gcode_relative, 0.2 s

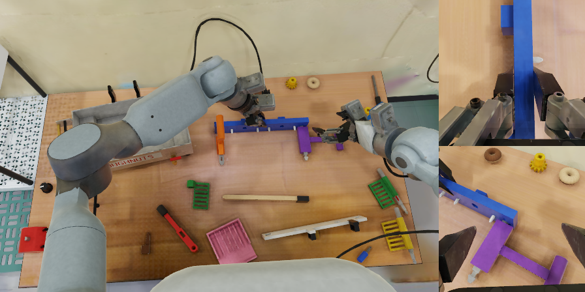R 508 -299 120, 61 32 -72, 48 -87 2, 87. L 549 -140 40, 0 -50 -87, -100 0 0, 16. Camera 101 26 965, 38 -2 -92, -6 -100 0

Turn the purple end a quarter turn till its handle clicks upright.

T1 G91 G1 X-3.8 Y-22.0 Z-7.9 A-1.0 B0.8 C14.3 S88.0
T2 G91 G1 X0.0 Y0.0 Z0.0 A0.0 B0.0 C0.0 S0.0
